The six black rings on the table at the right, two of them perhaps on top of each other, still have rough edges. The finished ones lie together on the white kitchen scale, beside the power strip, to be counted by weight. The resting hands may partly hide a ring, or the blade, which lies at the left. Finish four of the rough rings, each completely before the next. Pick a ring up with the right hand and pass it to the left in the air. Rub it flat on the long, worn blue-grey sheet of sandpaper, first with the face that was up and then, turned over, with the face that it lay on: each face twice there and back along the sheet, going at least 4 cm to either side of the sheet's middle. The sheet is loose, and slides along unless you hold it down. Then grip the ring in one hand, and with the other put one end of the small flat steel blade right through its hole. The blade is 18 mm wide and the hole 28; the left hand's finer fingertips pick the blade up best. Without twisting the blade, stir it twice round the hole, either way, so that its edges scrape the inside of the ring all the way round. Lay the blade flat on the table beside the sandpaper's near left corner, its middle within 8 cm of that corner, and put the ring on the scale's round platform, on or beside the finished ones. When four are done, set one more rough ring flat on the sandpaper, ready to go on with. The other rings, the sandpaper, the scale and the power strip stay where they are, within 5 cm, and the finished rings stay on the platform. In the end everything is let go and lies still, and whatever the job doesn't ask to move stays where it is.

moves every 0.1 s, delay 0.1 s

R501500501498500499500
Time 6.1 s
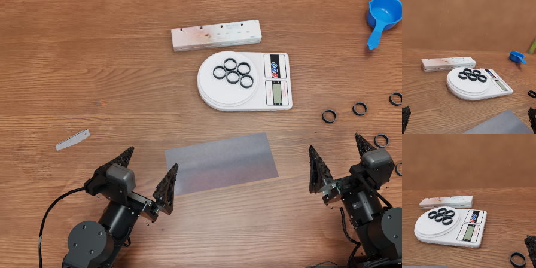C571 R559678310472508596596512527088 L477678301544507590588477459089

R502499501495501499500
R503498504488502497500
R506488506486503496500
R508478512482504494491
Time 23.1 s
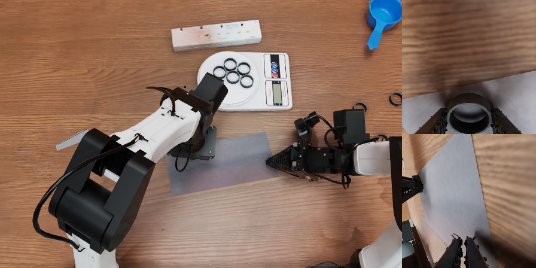C571 R534723310416552512552585493000 L493723316500600499600500491031

R539553482489509470500 L500506499
R539553482489509470500 L500500500
R539553482489509470500
R539553482489509470500 L500499500
R539553482489509470500 L500498500
R539553482489509470500 L501497501
R539553482489509470500 L501496501
R539553482489509470500 L501495501
R539553482489509470500 L501494501
R539553482489509470500 L501493501
R539553482489509470500 L502492502
R539553482489509470500 L502493502
R539553482489509470500 L517494500502500496490
R539553482489509470500 L533496499503500492490
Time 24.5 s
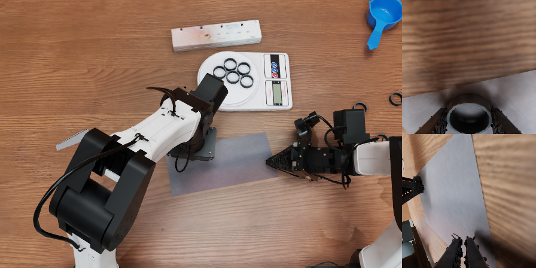C571 R534723310416552512552585493000 L493723315499600499600501491031

R539553482489509470500 L531497498502500492490
R539553482489509470500 L530498500501499494490
R539553482489509470500 L530499502500498496490
R539553482489509470500 L538499504500498497490
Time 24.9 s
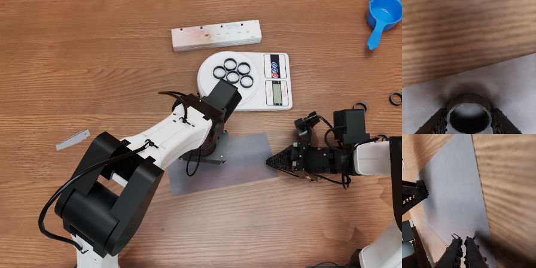C571 R534723310416552512552585493000 L500723314501600502600499491031

R539553482489509470500 L546498504499499495490
R539553482489509470500 L550496503499500494490
R539553482489509470500 L549495501498499493490
R539553482489509470500 L548496501498499494490
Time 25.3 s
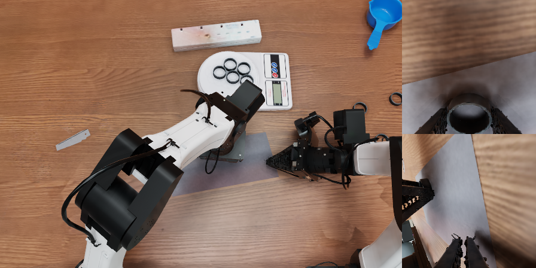C571 R534723310416552512552585493000 L510723315500600503600500490031

R538553482489509470500 L545498502498498495490
R538553482489509470500 L542499503499498496490
R538553482489509470500 L542499502499499496490
R539553482489509470500 L541499501499499495490
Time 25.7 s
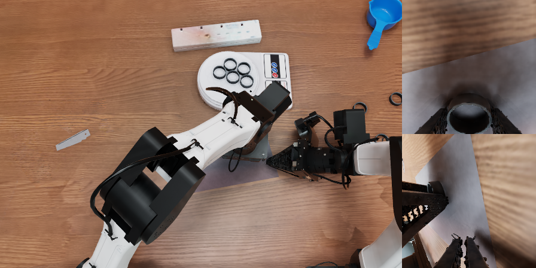C571 R534723310416552512552585492000 L522723316501600503600499491031

R538553482489509470500 L539499501498499495490
R538553482490508470500 L513501499497499500490
R539553482489509470500 L489503498496500504490
R538553482489508470500 L473504498496500507490
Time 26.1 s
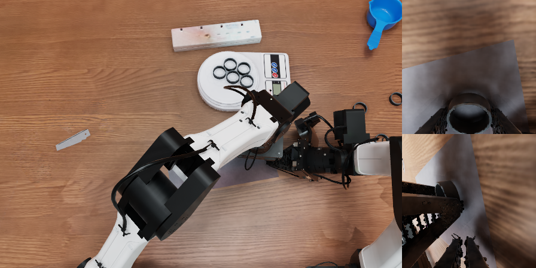C571 R534723310416552512552585492000 L528723316501600503600500491031

R538553482489508470500 L472505497496500508490
R538553483490508470500 L459506496496500507490
R538553483490508470500 L445506495496500507490
R538553483490508470500 L442506496496500507490
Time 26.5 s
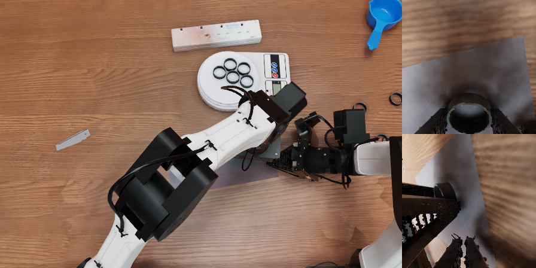C571 R534723310416552512552585492000 L523723315500600502600500491031

R538553482490508470500 L441505498497500507490
R538553482490508470500 L440505499498500506490
R538553482489509470500 L441506499498500507490
R538553482489509470500 L441504500498500507490
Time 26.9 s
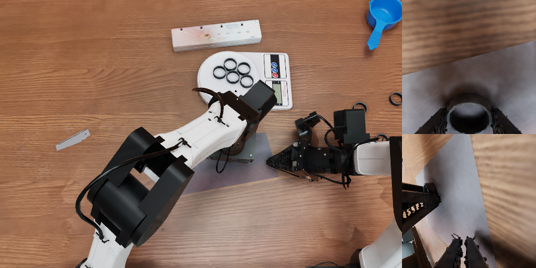C571 R534723310416552512552585492000 L511723315501600500600499491031

R538553482489508470500 L439502499499501507490
R538553482490508470500 L441502499499500508490
R538553482490508470500 L440500499499500507490
R538553482490508470500 L442500499500501506490
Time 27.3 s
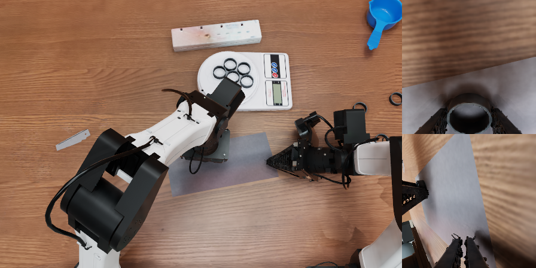C571 R534723310416553512552585492000 L499723314500600499600500492031

R538553482489508470500 L444500499500501506490
R538553481489508470500 L475497500501501502490
R538553482490508470500 L505495501502502497490
R538553482490508470500 L525494502503501493490
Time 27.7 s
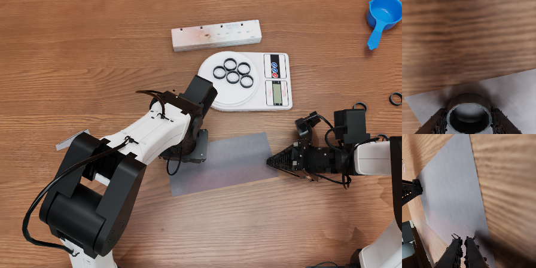C571 R534723310416552513552585492000 L489723314499600499600501492031

R538553482490508470500 L525494501502501493490
R538553481489508470500 L534494502502500492490
R538553481489508470500 L545493502501501491490
R538553482490508470500 L556491503500501490490
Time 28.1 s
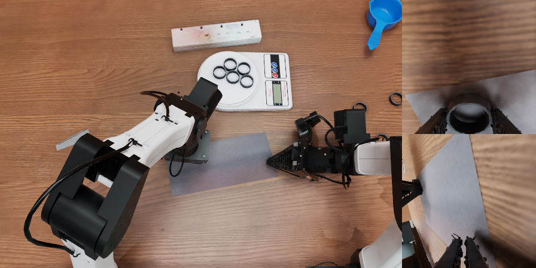C571 R534723310416552513552585492000 L493723314498600502600502491031

R538553483490508470500 L553492504499500492490
R538553482490508470500 L543493507500498494490
R538553481489508470500 L540496506500497496490
R538553481489508470500 L539498505499498497490
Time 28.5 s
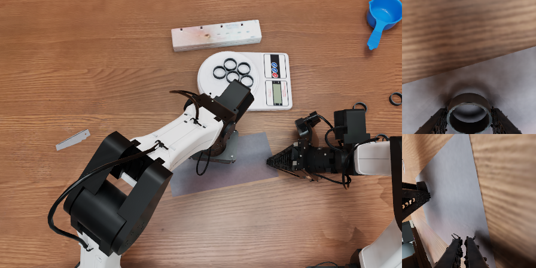C571 R534723310416552513552585492000 L507723315503600502599497489031

R538553482490508470500 L540498505499498497490
R538553482490508470500 L540497506500498497490
R538553482490508470500 L543497505500498496490
R538553481489508470500 L544498504500498496490
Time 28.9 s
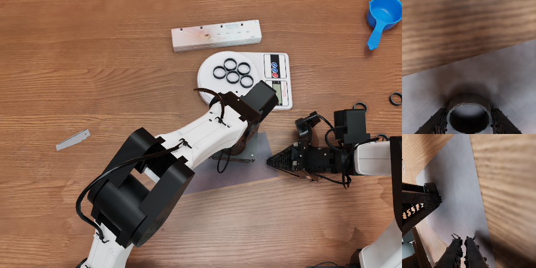C571 R534723311416552513552585492000 L517723315502600502599498490031

R538553481489508470500 L544497503499499496490
R538553482490508470500 L540496502499499496490
R538553482490508470500 L537497501499499496490
R538553482490508470500 L512500501498499500490
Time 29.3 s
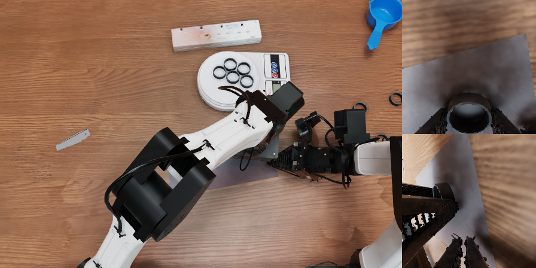C571 R534723311416552513552585492000 L527723316502600503600498490031

R538553481489508470500 L487502500497499505490
R538553481489508470500 L469504500496499509490
R538553482490508470500 L468504498496499509490
R538553482490508470500 L456504498496499508490
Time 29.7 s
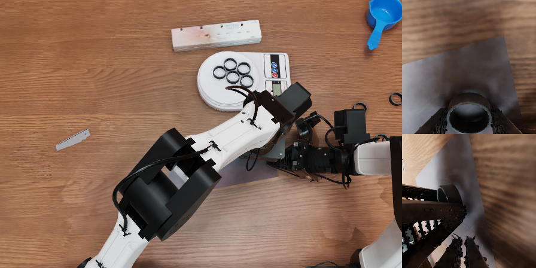C571 R534723311416552513552585492000 L529723315501600502600499490031

R538553482490508470500 L445503499498500507490
R538553481489508470500 L435504499498500507490
R538553481489508470500 L445504501499500506490
R538553482490508470500 L446501501499500506490
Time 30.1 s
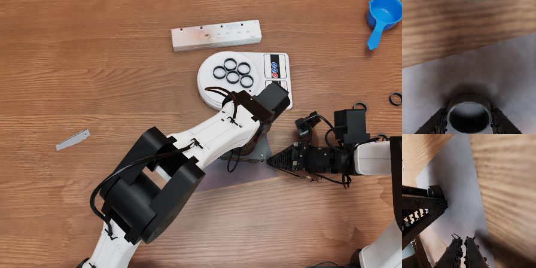C571 R534723311416552513552585492000 L516723315500600500600500491031

R538553482490508470500 L440503502499500506490
R538553482490508470500 L431503500499500507490
R538553481489508470500 L443502502499500507490
R538553481489508470500 L452502500500501507490
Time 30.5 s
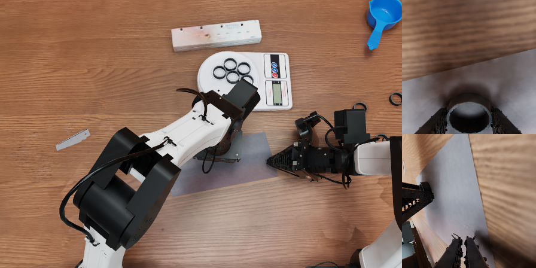C571 R534723311416552513552585492000 L504723314500600499600500492031

R538553482490508470500 L456502500500502506490
R538553482490508470500 L456502500500501506490
R538553482490508470500 L460502500500501506490
R538553481489508470500 L464503500500500506490
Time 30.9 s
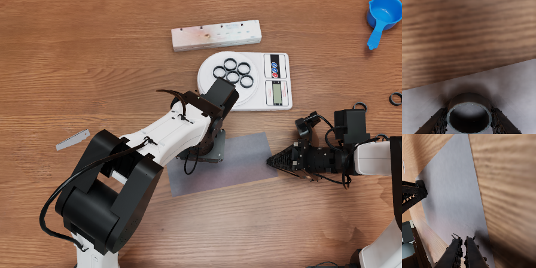C571 R534723311416552513552585492000 L497723314500600500600500491031

R538553481489508470500 L467503500500500507490
R538553482490508470500 L468503500499500507490
R538553482490508470500 L469503500499500507490
R538553482490508470500 L468502500500499507490
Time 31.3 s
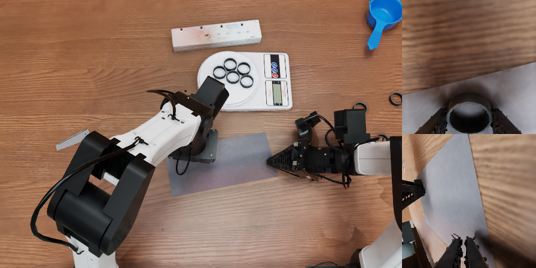C571 R534723311416552513552585492000 L494723315501600499599499490031

R538553481489508470500 L467502499500499507490
R538553481489508470500 L470501499500498507490
R538553482490508470500 L474501499500499507490
R538553482490508470500 L477501499500499507490
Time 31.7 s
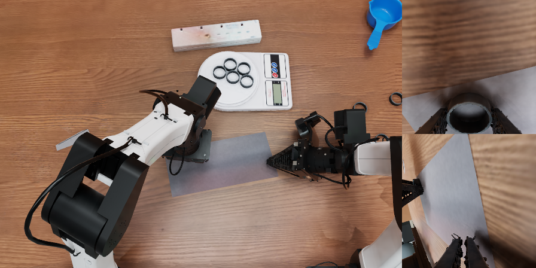C571 R534723311416552513552585492000 L491723315500600500599499490031

R538553482490508470500 L478501499500499507490
R538553481489508470500 L479500500500499506490
R538553481489508470500 L500500500500500500490
R538553482490508470500
R538553482490508470500
R538553481489508470500 L497500499
R538553481489508470500 L497500499
R538553482490508470500 L498500500
R538553482490508470500
R538553482490508470500
R538553481489508470500
R538553481489508470500
R538553482490508470500
R538553482490508470500
R538553481490508470500
R538553481489508470500 L499491500
R538553481489508470500 L499483500
R536550482490508472500 L502471503503500494490
R534547483491507473500 L509461511508500486490
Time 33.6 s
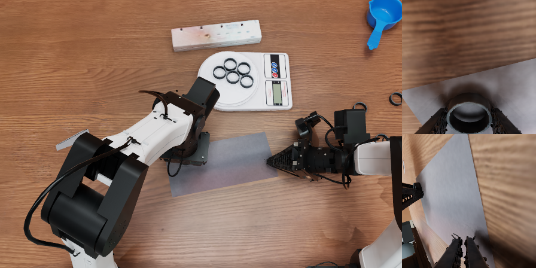C571 R534723311416552513552585492000 L489723312498600496599502490031

R527539484492506478500 L515456517514501475490
R521530486494504483500 L518460515516504468490
R513518489496502490500 L518468509516508465490
R504506491498500496500 L520471504515511464490
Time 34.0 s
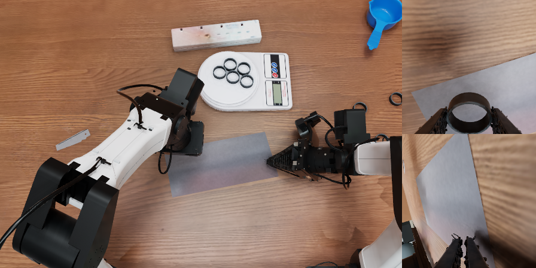C571 R534723311416552513552585492000 L491713318522596514597479489031

R501496492499500499500 L522471502517515464490
R498486493499499501500 L523468502519517464490
R499475494 L523467501521520466490
R499464498 L523465500523521468490
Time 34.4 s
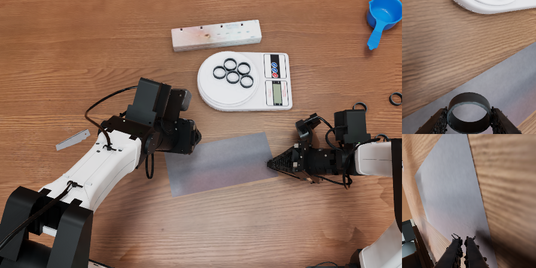C571 R534722307416553509552584487000 L495708322554579528584453472031

R495458508507502505514 L523465499525523470490
R491459514510505509508 L522464497526524471490
R485459514506507517515 L521464496527524473490
R481461508500507524510 L519469494527525476490
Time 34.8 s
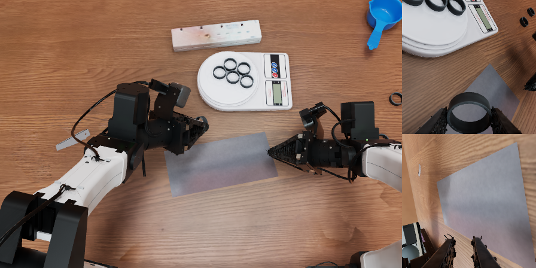C571 R534711314415548519549587497011 L499700326576554537565446446031

R476460503493501529521 L518476491525526479490
R473459500487495531515 L516479491525526482490
R472463499481487529522 L515478491527526484490
R473469497476481525516 L513478491528526486490
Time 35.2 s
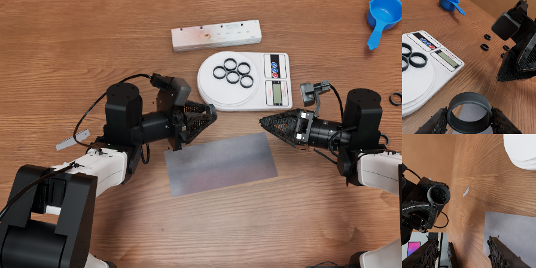C571 R527694325406519527524596515037 L504692329591524533540458419031

R475472500476479517517 L512480491527526489490
R477473502477479511510 L511479495528525492490
R478481498482483505508 L509477498526522494490
R478490496483487502500 L506480498523518496490
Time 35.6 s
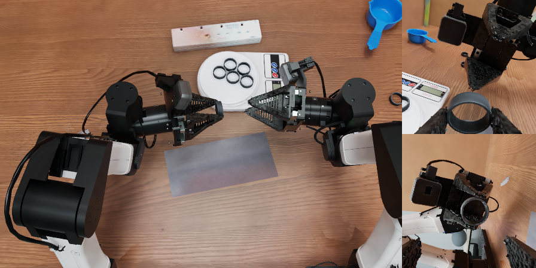C571 R518682329400500505501600510059 L509686329599505515515484402031

R478497494487492500500 L504486497516514497490
R479499496492496500500 L502489497512510498490
R481501497495499500500 L501492498507507499490
R484500499 L500492499505505500490
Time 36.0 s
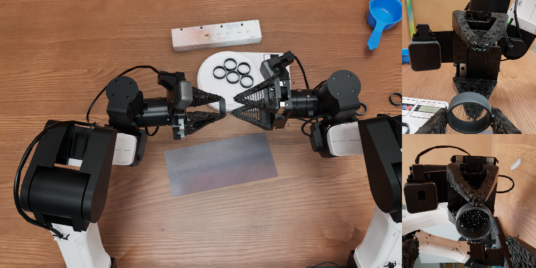C571 R512681327400500497500600500061 L509685328600501507507494400031

R489500502 L500492500505505500490
R494500503 L500491500506504499490
R497500504 L500489501507504499490
R498500503 L500493500504503499490
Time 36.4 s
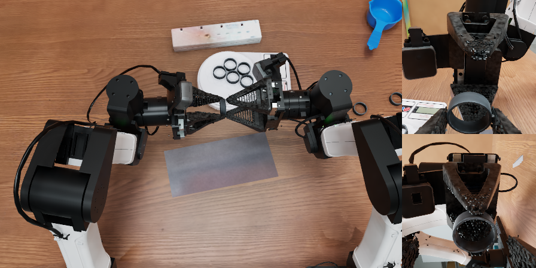C571 R509681326400500497500600499061 L510684328600501505505496400031

R498500502 L499497500
R498500502
R498500501
hold
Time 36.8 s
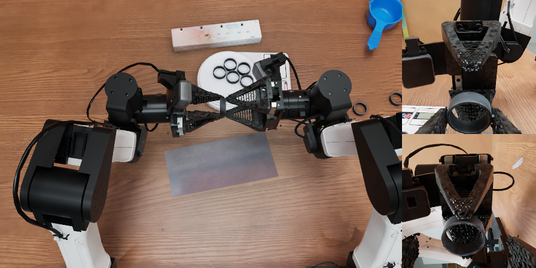C571 R509682327400500498500600498061 L509682328600500503503499400031

hold
hold
hold
hold
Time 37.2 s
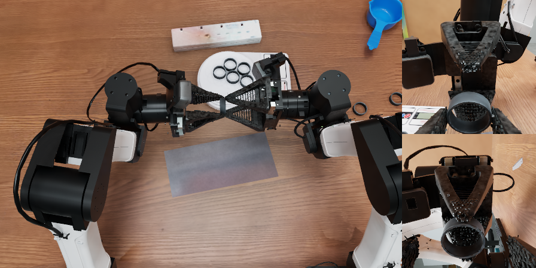C571 R509682327400500499500600498061 L509683328600500502502499400031

hold
hold
R500499500501499500460
R500499500500499500460
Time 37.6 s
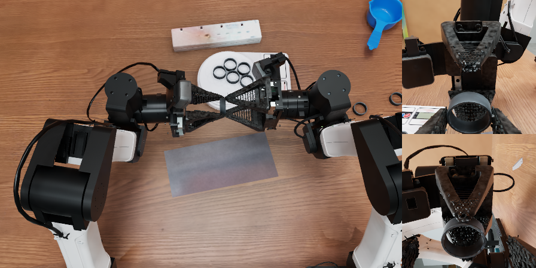C571 R508682327400500499500600498040 L509683328600500502502499400031

R500499500500499500460
R500499499500499500470
R500499499500499500470
R500499500500499500470
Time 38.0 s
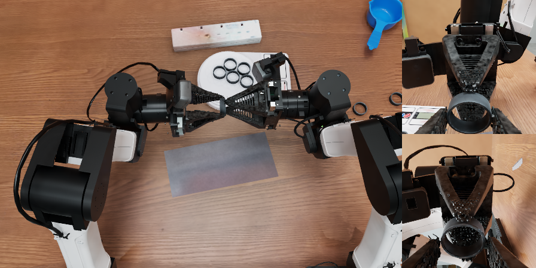C571 R508682327400500499500600498031 L509683328600500502502499400031

R500499500 L500500501500500500521
L500500500500500500521
L501501500500500500517
hold
hold
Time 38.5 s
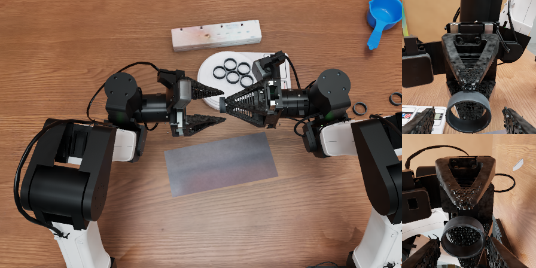C571 R508681327400500498500600498031 L509683328600500503503499400050

hold
R507501499 L493500498499499500500
R513502500500501500490 L485501498498499500500
R516509497499507497490 L482507493489496501496
R518518496497514495490 L483513485481494501500
R516522492502518489490 L488517476473492501492
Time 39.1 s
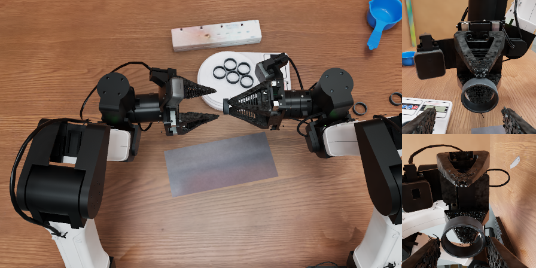C571 R511684326400502500502600492031 L505685329600501507507493400048

R513519496508521483490 L489513476470488501494
R512518499515519476490 L488513477467485501491
R511518502520516471490 L488515479466484502494
R510520502521510468490 L487517480466483502491
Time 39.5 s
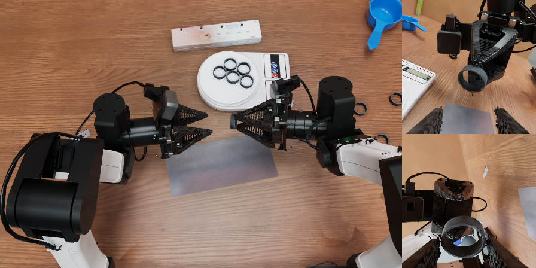C571 R515693322405526517522595480030 L501693320598509518520455413036

R510522503520505465490 L487517480467482502494
R510518507519500465490 L487518480467482502491
R509512511520497465490 L487520480466481503494
R509510512519493466490 L486520479466481503491
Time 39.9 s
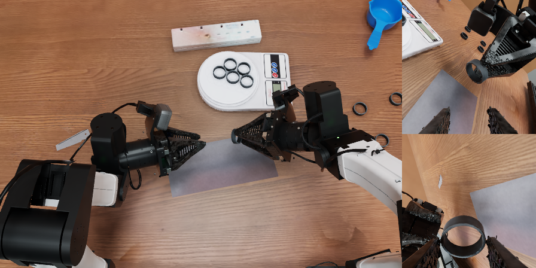C571 R517702318418554518551584482030 L498699314594520528534431436026

R510511510516491466490 L486520479468480503493
R511511509514488467490 L486521479468479504491
R511514508512486467490 L486523478467479505494
R511519507509484468490 L487524477468479505493
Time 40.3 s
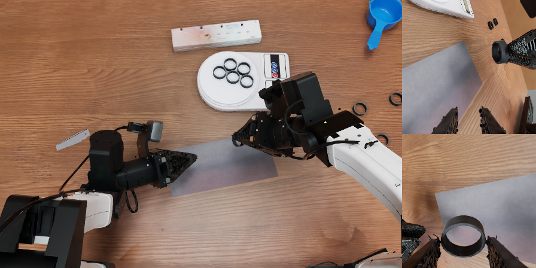C571 R518705317441579514580560498030 L493708307584540536548415480013

R512521506507483468490 L487524477470478506495
R512519506506481469490 L489525477472480506500
R511517505505480470490 L490524479475481505500
R511517505504478472490 L492525484481486504495
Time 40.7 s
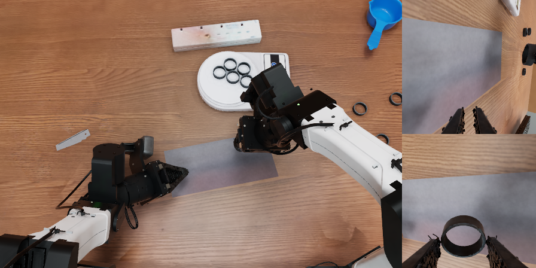C571 R520710316466594505593533515030 L489715301573556538554418516006

R511519505503478473490 L494527486486490503495
R511520505502480476490 L497529488491494502500
R511520505502481478490 L499530486493497501500
R510519505502486483490 L495529481491497504500
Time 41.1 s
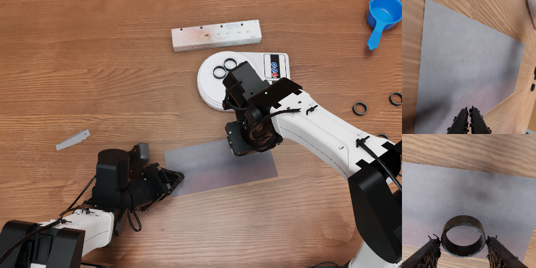C571 R521716316489599499593511534030 L487722301569560541554420527000

R508519504502489487490 L490528477489496507500
R508519503502493491490 L484528475489494511500
R506519503501496494490 L476537469486491515500
R505519502501497496490 L473540468485490517500
